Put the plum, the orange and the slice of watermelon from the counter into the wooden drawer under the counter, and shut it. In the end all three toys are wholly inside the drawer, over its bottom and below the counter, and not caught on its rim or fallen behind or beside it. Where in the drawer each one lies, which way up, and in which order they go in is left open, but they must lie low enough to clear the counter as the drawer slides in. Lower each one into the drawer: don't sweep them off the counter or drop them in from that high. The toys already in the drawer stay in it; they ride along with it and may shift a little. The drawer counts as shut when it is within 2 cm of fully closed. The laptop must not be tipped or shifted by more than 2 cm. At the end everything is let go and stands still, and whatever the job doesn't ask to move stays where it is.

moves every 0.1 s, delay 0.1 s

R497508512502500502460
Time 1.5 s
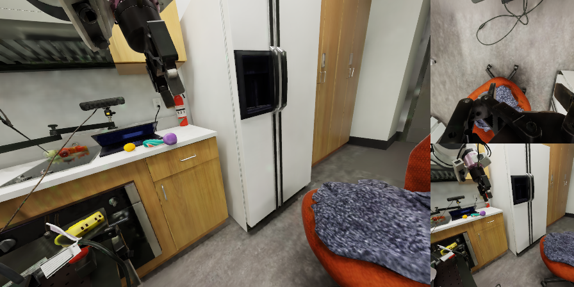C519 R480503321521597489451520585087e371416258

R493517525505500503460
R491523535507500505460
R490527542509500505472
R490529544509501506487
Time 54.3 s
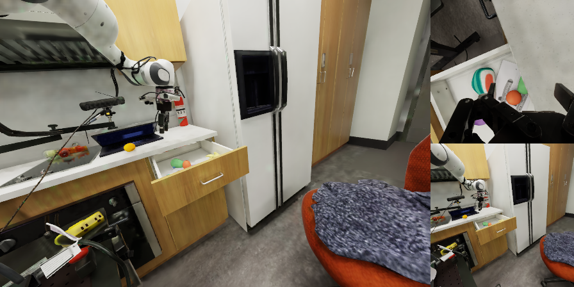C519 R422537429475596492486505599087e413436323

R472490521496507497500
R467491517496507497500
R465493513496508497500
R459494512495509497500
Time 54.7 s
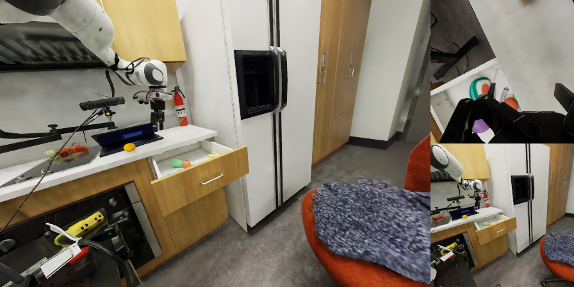C519 R412534434477597491493508599087e409438326

R469495510496506497500
R466495508496506497500
R464496506496506497500
R458496504496507497500
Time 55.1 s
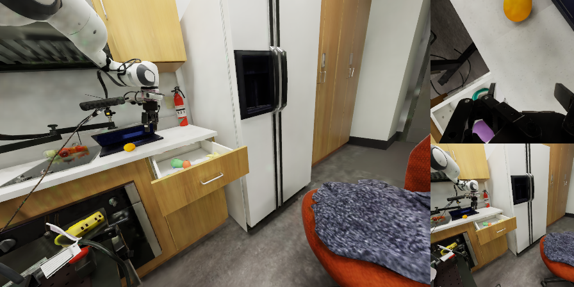C519 R402533436479597490499510599087e405438328

R467496503497506498500
R464495502497505498500
R462495500498504498500
R460495499498504498500
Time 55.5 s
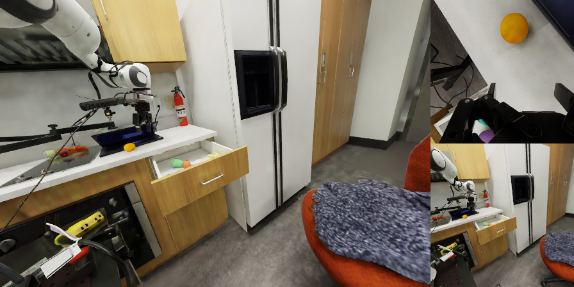C519 R391533436481597488504513599087e401438329

R466495498499503499500
R468494497
R473494497
R476493496
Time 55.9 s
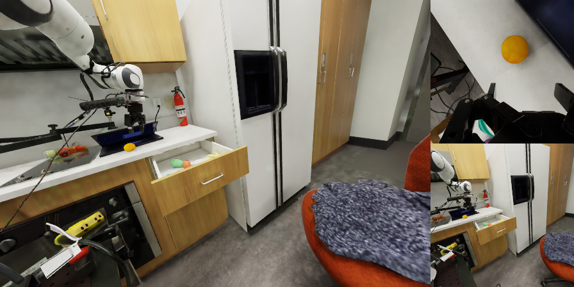C519 R380533436481597488506514599087e398438329

R478493496
R481493495
R483493495
R485493495
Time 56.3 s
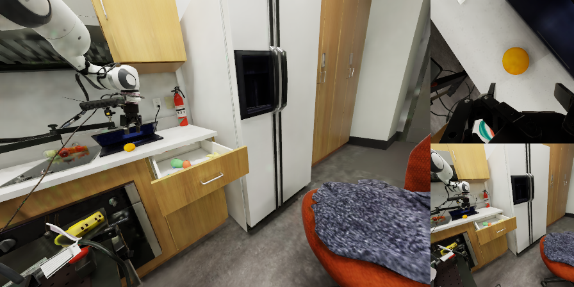C519 R375533436481597487506514599087e397438329

R486493495
R486493495
R486493495
R489493495
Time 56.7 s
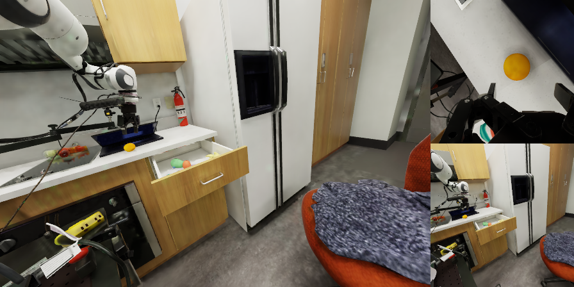C519 R372533436481597487506514599087e396437329

R492493496
R494493496
R495493496
R496494496
R496494496
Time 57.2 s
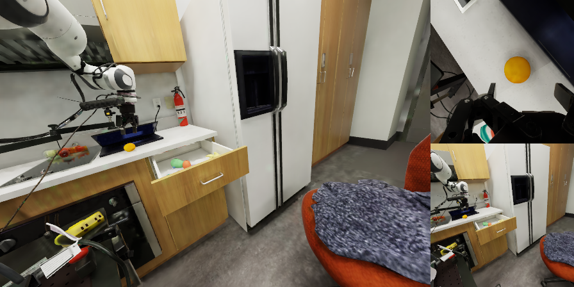C519 R371532436481597487506514599087e395437329

R496494496
R497496497
R498498498
hold
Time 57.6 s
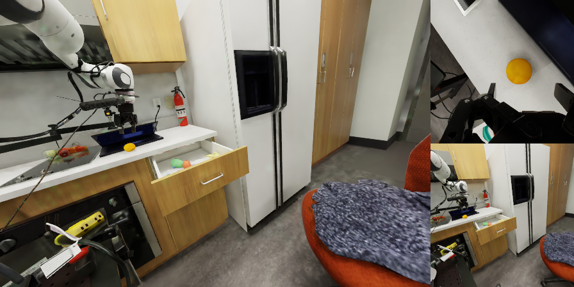C519 R370531435482598488507514599087e395436328

hold
hold
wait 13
R497515500
R494528498
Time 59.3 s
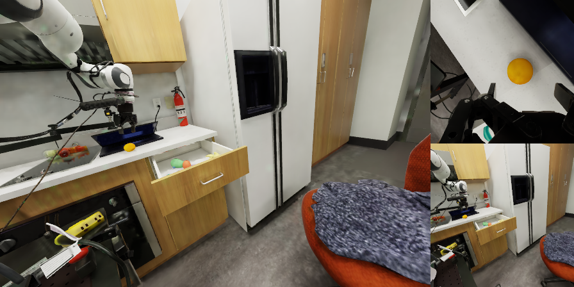C519 R370531434482598488508514599087e395436327

R493530497
R492534495
R492530494
R493527494
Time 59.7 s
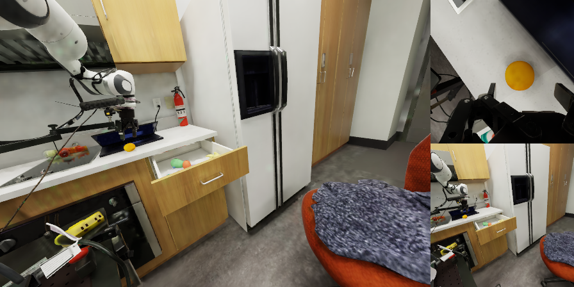C519 R368539434481597488508514599087e395438329

R495518494
R496515494
R496513494
R496512495
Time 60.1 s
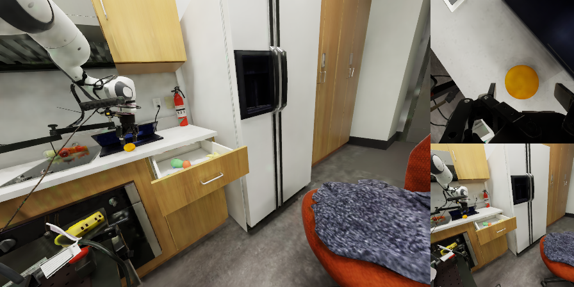C519 R367545434481597488508514599087e395439331

R496512495
R497512495
R497512495
R497512495
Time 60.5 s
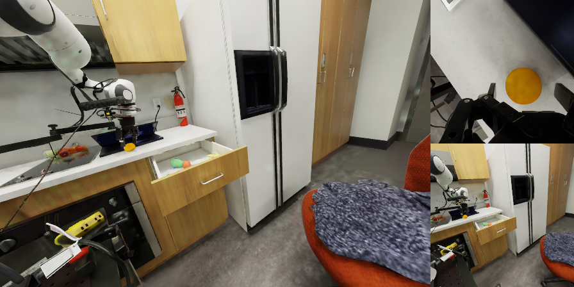C519 R366549433481597488508514599087e395440331

R498510495
R498507496
R499504496
R499502497
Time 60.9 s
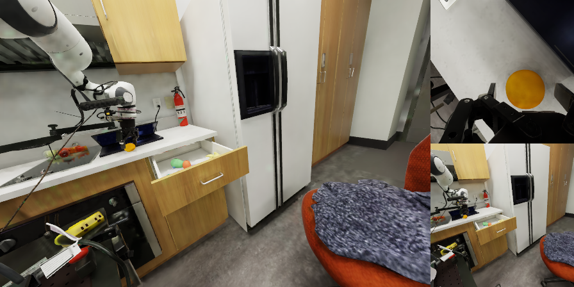C519 R366551433480597488508514599087e395440332

R499502497
R499502497
R500502497
R501501497500499498460
R502500498500499498460
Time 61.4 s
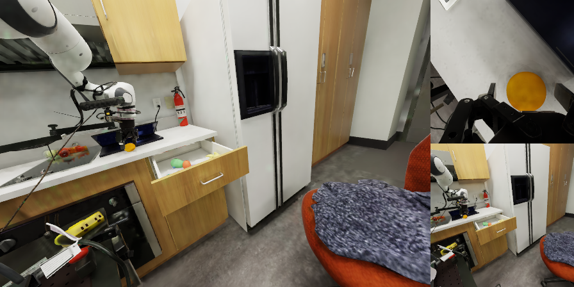C519 R365552432480597488508514599086e395440332

R502499499500500499460
R502498499500500499460
R502498499500500499460
R502498499500500499460
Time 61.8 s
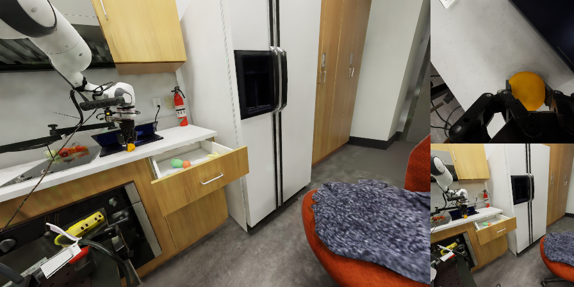C519 R365552432481597488507514599045e394440332

R501498499500500500460
R500498499500500500460
R500498499
R500498498
R500499498
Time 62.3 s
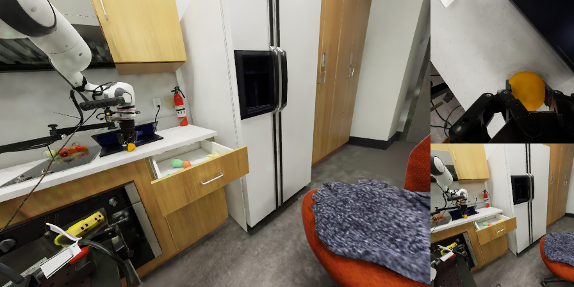C519 R366552432482598488507513599045e394440332

hold
hold
hold
hold
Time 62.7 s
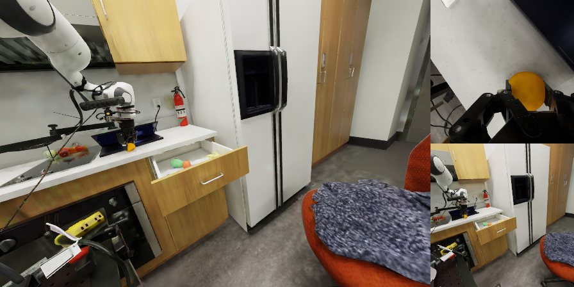C519 R366552432482598488507514599046e394439331

hold
R503485501
R506470502
R518457506
R528450509
R538456512
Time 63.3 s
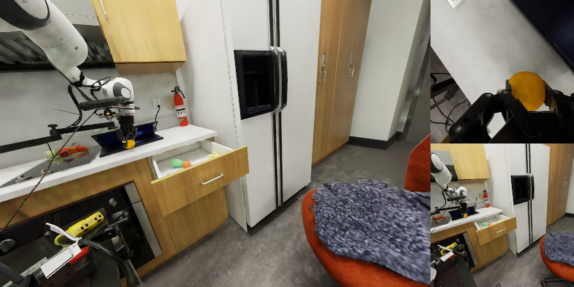C519 R368545432483598488507513599046e394437329

R543467514
R544478515499498502490
R544487515500495502490
R544492515500493502490
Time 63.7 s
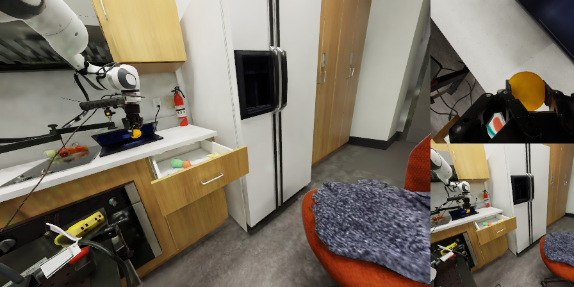C519 R381533434484598489510513599046e397435327

R545496516501491501490
R535500515501492501490
R536503514501492501490
R538505512501491501490
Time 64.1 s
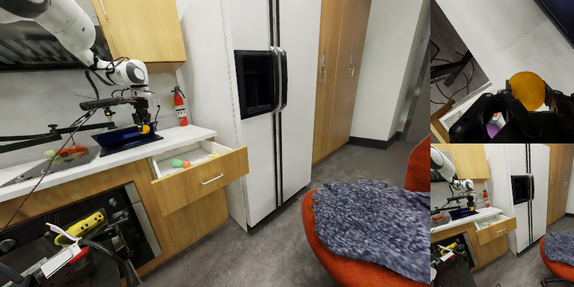C519 R394530436485598489506512599045e401436327

R544506510501490500490
R536506509501491501490
R538507506501491500490
R539509504502490500490
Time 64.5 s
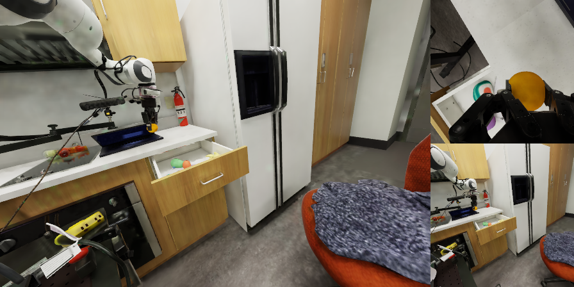C519 R406530437487599490500510599045e404437327

R544511502502488500490
R535510503502490500490
R536514500503490500490
R537517498503490500490
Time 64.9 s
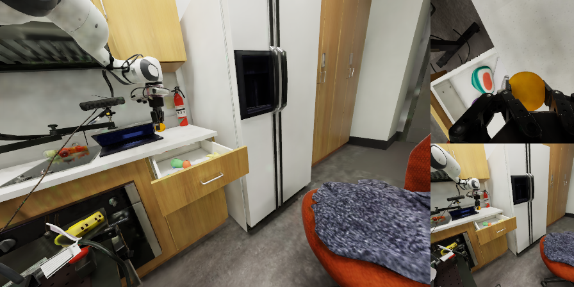C519 R417531435490599490493509599045e407438327

R541520494503488499490
R534517495503490500490
R534519493503490499490
R534520491503489499490
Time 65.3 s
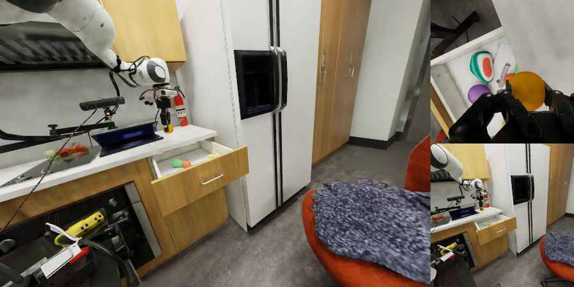C519 R429535433492599492486507599045e410438326

R538522489504488498490
R530518490503490499490
R531519490503490499490
R532521491503490499490
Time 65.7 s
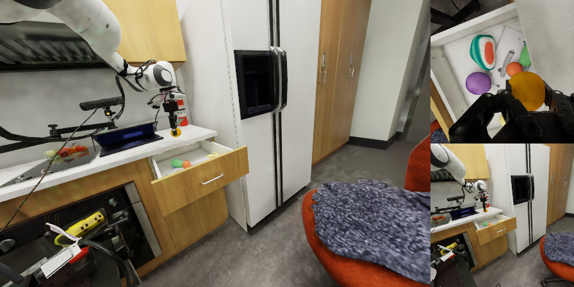C519 R439541430495600494478505598045e413438325

R536524491503489499490
R529521493503490499490
R529526495503490499490
R529532498503490499490
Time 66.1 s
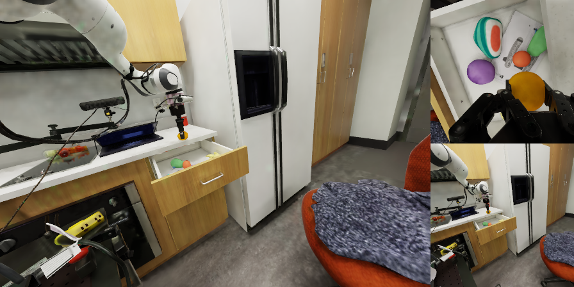C519 R448546427497600496472503596045e416438324

R531538499503490499490
R526534501502492499490
R524538503502492500490
R522542505502492500490
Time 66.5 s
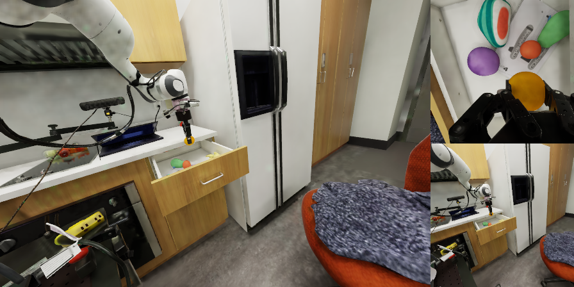C519 R456554425499600498466502594045e419440324

R523547505502491499490
R519540505502492499490
R516543506502494500490
R514545506501495501490
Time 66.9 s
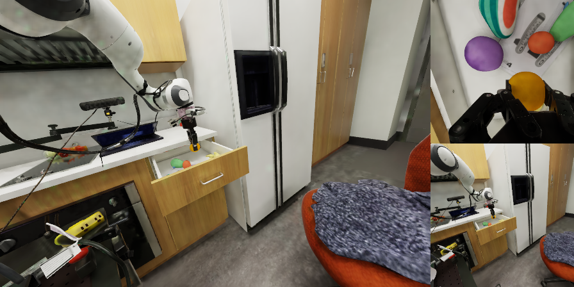C519 R461565424500600499461501592045e422445327

R513547507501496501490
R513542508501496501490
R512539509501497501490
R510534510501497500490
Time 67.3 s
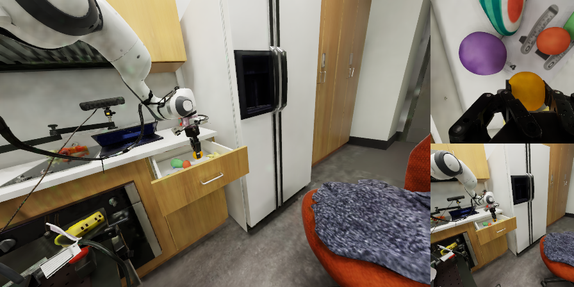C519 R463576423500600499460501592045e424450330

R509530510501497500490
R508526510501497500490
R507523510501497500490
R507520510501497500490
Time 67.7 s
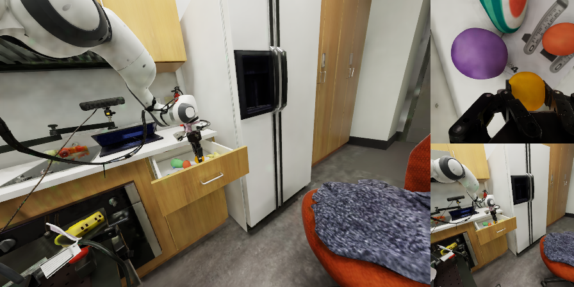C519 R464583423500600499460501592045e426454332

R507519509501497500490
R507519509
R507519508
R507518508
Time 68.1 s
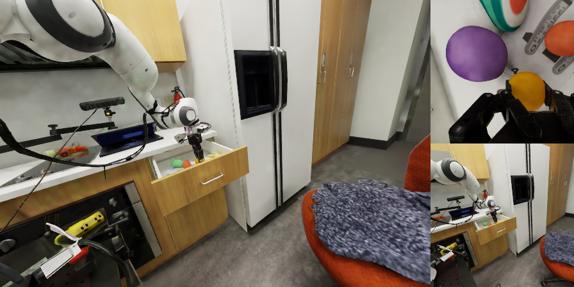C519 R464586424500600499460501591045e426456333

R506515508
R506512509
R506510509
R506509509
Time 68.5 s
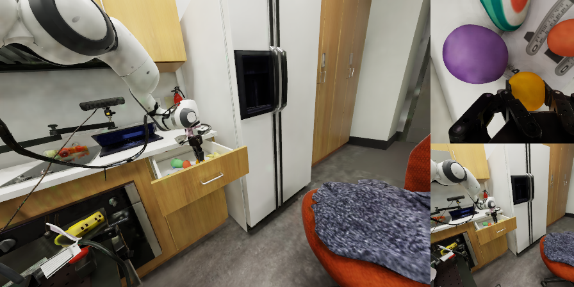C519 R465588424500600499460501592045e427457333

R506509508
R505509507
R503508505501499501530
R502504503500499501530
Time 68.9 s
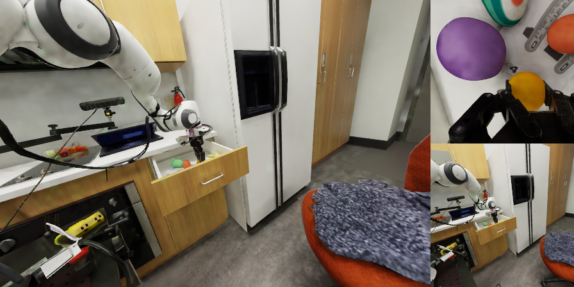C519 R466590425501600500458501591045e427459334

R501501501500500501530
R500498500500500501523
R498497498500500501512
R497497498
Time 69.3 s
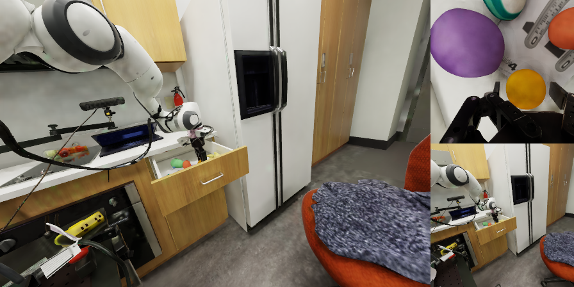C519 R467591426501600500457500590075e428461335

R496497497
R497498497
R497498497
R498498497
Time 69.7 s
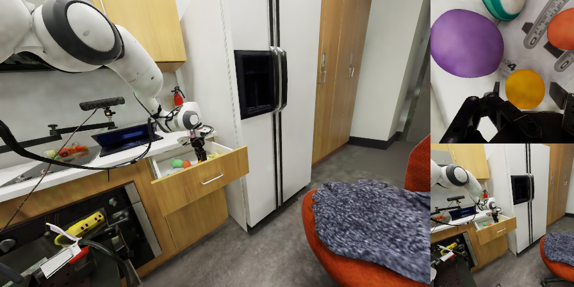C519 R466591427500600500457500590075e428461335

R498498497
R499498497
R499498497
R499498497
R499498498
R499499498
R499499499
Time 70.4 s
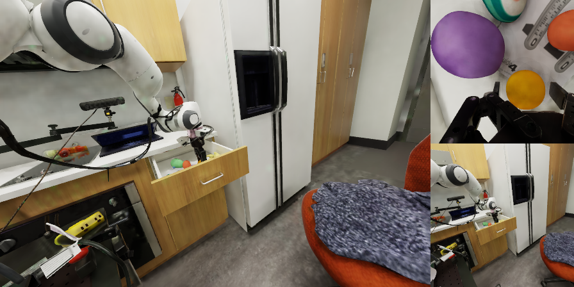C519 R466590426500600500457500590075e428461335

hold
hold
hold
hold
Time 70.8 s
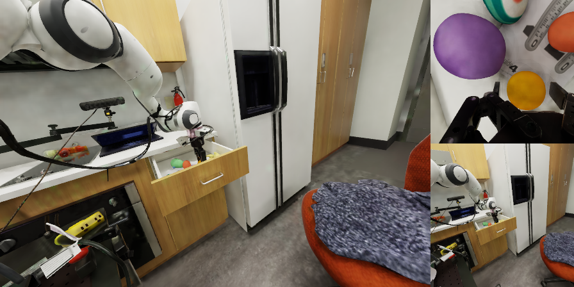C519 R466590426500600500457500590075e428460334

R502481497501502501500
R504461494502503502500
R509442483505506506500
R512430472508509510500
R517431457510511513460
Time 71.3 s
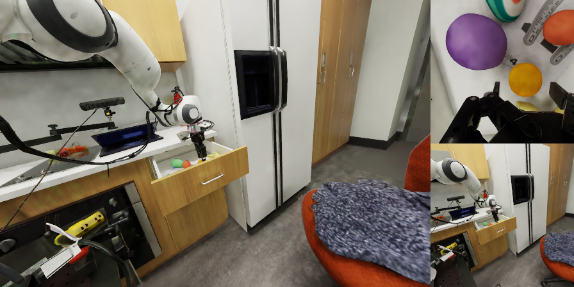C519 R468581425498600503460497592075e429454330

R521436447512513515460
R524446440513514516460
R525454437513515517460
R522465444512514515460
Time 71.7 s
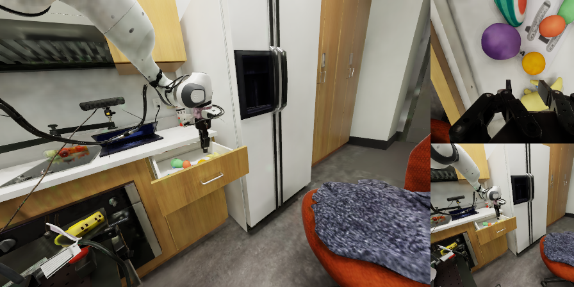C519 R477561411484597516474480594039e432439314

R520473452511513513466
R517479461511512512480
R510486476508509509494
R512488477508509509500
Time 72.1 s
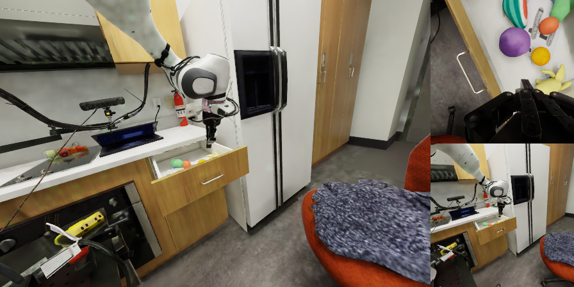C519 R484553394473592529489467594000e433432301

R515489475508510509500
R520488470510511511500
R518490476508508508500
R520493474508509508500
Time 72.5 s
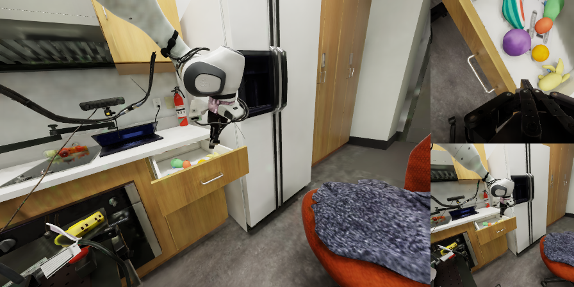C519 R488551385468587538501461592000e434430295

R521496475509509509500
R523499472510510510500
R521499477509509508500
R524508477509509508500
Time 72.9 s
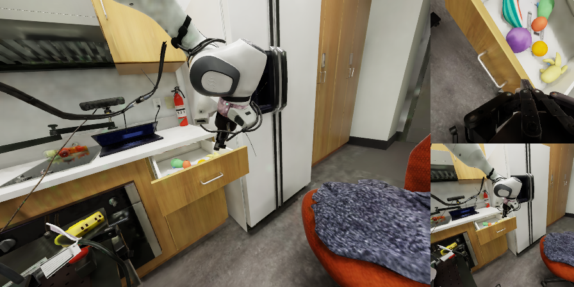C519 R494550375464581546512455588000e436430290

R525516479509509509500
R527524478509510510500
R525523484508508508500
R523531493508508508500
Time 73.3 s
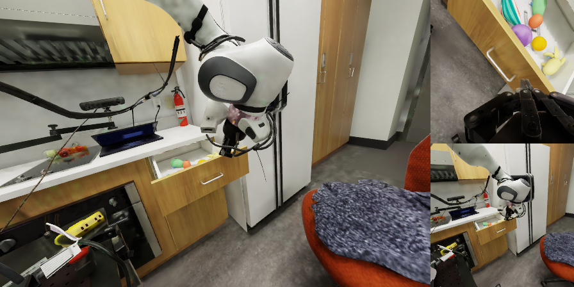C519 R498553366462575554522450584000e440432285

R521537504509508508500
R520544510510509509500
R519536511508507507500
R513532522507507506500
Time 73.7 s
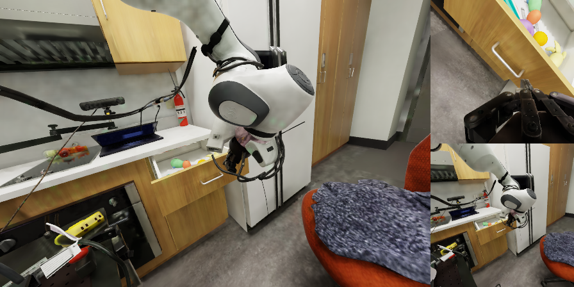C519 R500562363460568561531447579000e447437283

R507526534506506504500
R500524544505506503500
R501520539503505502500
R498517542502504501500
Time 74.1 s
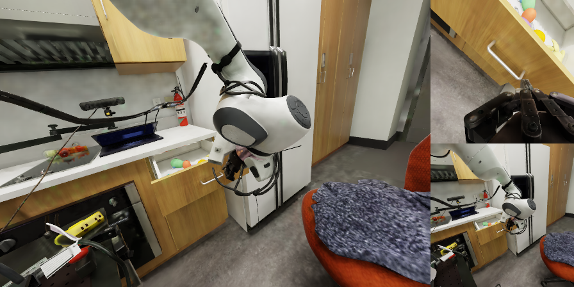C519 R498569369459563566537446575000e452443284

R496513544501503500500
R496510544501503500500
R495509544501503500500
R495508542500504500500
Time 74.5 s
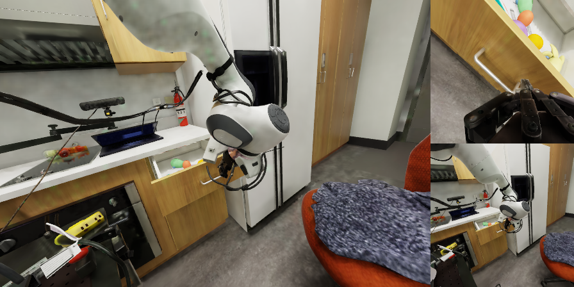C519 R493571379458562567537445575000e453445288

R494508544500505500500
R491508547500505501500
R500500500500500500500
R500500500
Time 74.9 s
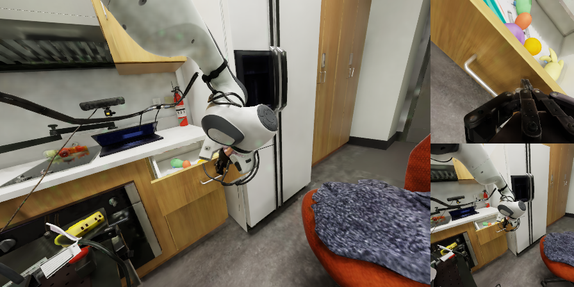C519 R490571385458562567536444575000e452445290

R502500495
R503500495
R504500496
R503500497
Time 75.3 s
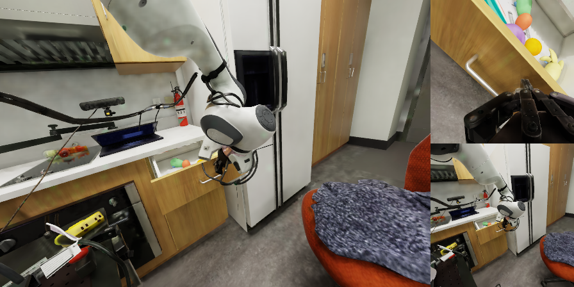C519 R489571385458562567536444575000e452445290

R503500497
R503500497
R503500498
R502500499
hold
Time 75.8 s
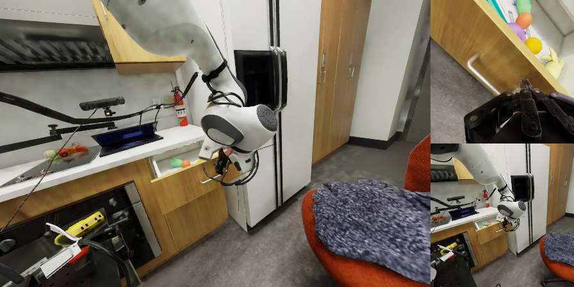C519 R490571384458562567536444575000e452445290

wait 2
R498503505
R496505509
R494507513
R492510517
R489510524
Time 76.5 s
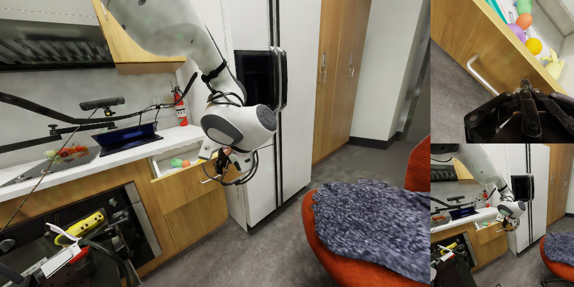C519 R489571385458562566535444575000e452445291

R487511530
R481511540
R475510550
R471510557501502502500
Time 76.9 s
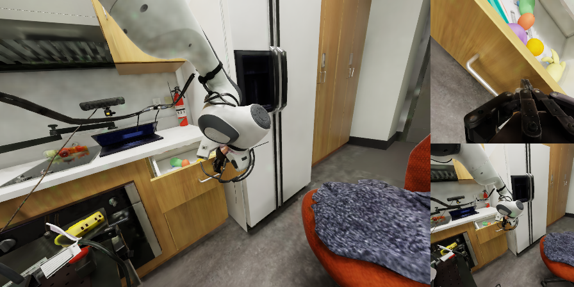C519 R486572389458563565533444576000e451445293

R469509562501503503500
R470509559500503503500
R472508559500503504500
R473508559501504504500
